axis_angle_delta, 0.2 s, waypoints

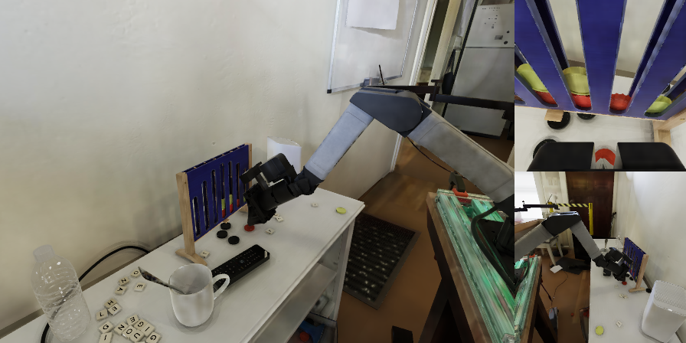R 577 -67 25, 79 -9 -61, -12 -99 0, 0. Camera 318 567 504, 32 -85 -41, -94 -35 0

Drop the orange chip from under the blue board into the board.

position: 0.7 -0.4 -0.5; rotation: 0.10 -1.00 -0.01 1.0
